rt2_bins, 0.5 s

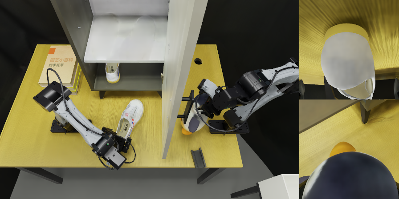R 11 -221 243, 32 52 -79, 85 -53 -1, 79. L -68 141 68, 60 -25 -76, 41 91 3, 97. Camera -414 0 998, 51 0 -86, 0 -100 0

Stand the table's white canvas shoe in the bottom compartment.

0 128 128 128 128 128 128 156 131 127 117 123 119 130 1
